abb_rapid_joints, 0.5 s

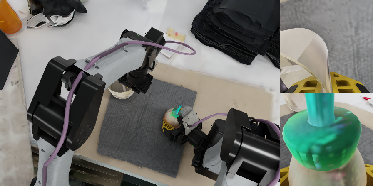R joints -6 136 32 66 -57 -32, 351 -72 34, 52 79 -33, 83 -55 -1, 63. L joints -15 125 92 -57 -6 -2, 397 83 99, 2 11 -99, -23 -97 -11, 6. Camera 101 -26 777, 38 11 -92, 28 -96 0
T_ROB_R: MoveAbsJ [-6.1,136.2,32.0,66.1,-56.9,-32.5], vmax, fine, tool0;
T_ROB_R: g_MoveTo 63.3;
T_ROB_L: MoveAbsJ [-15.4,125.0,91.8,-57.4,-6.2,-1.8], vmax, fine, tool0;
T_ROB_L: g_MoveTo 5.9;

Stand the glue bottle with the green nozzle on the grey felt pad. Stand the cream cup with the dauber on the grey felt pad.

T_ROB_R: g_MoveTo 58.4;
T_ROB_L: MoveAbsJ [-19.8,128.8,96.2,-59.0,-6.7,-8.6], vmax, fine, tool0;
T_ROB_L: g_MoveTo 0.1;
